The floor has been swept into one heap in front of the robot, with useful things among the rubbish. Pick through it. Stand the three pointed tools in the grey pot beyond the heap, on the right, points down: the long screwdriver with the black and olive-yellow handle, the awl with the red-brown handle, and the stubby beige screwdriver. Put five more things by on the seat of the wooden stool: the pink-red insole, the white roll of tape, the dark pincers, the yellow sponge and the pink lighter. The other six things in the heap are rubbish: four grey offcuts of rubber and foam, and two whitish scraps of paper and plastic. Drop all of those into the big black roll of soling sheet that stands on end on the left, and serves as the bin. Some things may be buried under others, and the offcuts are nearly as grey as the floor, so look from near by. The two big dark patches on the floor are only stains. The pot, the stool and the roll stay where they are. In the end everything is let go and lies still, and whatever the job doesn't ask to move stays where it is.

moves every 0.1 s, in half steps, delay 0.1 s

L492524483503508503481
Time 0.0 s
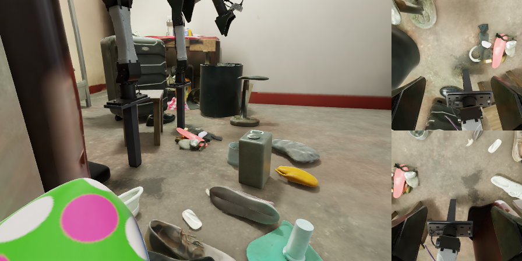C520 R489472441545588486469501405087 L542473593543589485467500406087

L482548467503516505481
L483546469503516505488
L482540465504518501500
L483536463503520495500
L475550454505526497500
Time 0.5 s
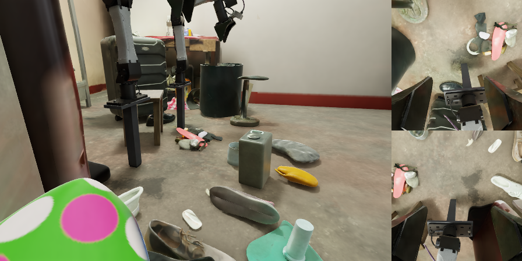C520 R489472441545588486469501405087 L539483587534592483459499409068

L475556452506526499500
L481556453506526499500
L483556453503526497500
L488536468503520495500
L488536466503520495500
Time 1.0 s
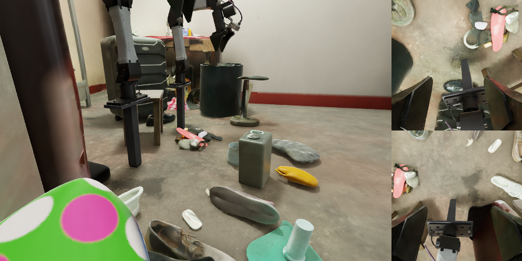C520 R489472441545588486469501405087 L533497578525595482444499417068

L487540462503522495500
L479556455504528499500
L482542467504522499500
L486542466502522500500
L487550462504524501500
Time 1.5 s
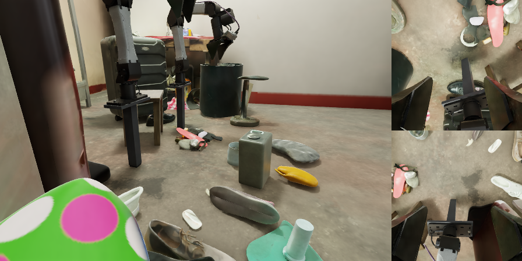C520 R489472441545588486469501405087 L529507570520596481433499425068

L479566454507528505500
L484554465505522505500
L486556464505522505500
L485560462505524505500
L477572452508530506500
